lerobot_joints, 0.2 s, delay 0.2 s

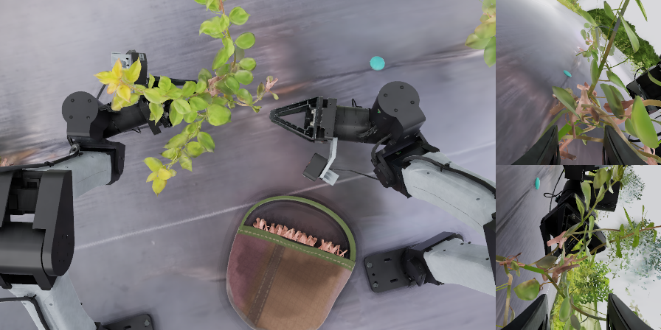R joints 12 86 27 49 -56 -108, 307 -100 156, 36 93 -11, -12 16 98, 40. L joints -16 130 59 74 67 -42, 405 33 113, 12 -99 2, -76 -8 64, 31. Camera 135 -2 828, 16 -4 -99, -24 -97 0
{"right_j1.pos": 12.3, "right_j2.pos": 86.2, "right_j3.pos": 27.0, "right_j4.pos": 48.8, "right_j5.pos": -56.0, "right_j6.pos": -108.2, "right_grip.pos": 41, "left_j1.pos": -16.3, "left_j2.pos": 130.0, "left_j3.pos": 59.0, "left_j4.pos": 73.5, "left_j5.pos": 67.2, "left_j6.pos": -42.4, "left_grip.pos": 32}

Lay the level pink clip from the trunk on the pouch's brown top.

{"right_j1.pos": 12.3, "right_j2.pos": 86.2, "right_j3.pos": 27.0, "right_j4.pos": 48.8, "right_j5.pos": -56.0, "right_j6.pos": -108.2, "right_grip.pos": 41, "left_j1.pos": -18.1, "left_j2.pos": 130.2, "left_j3.pos": 60.3, "left_j4.pos": 72.1, "left_j5.pos": 65.5, "left_j6.pos": -42.3, "left_grip.pos": 32}
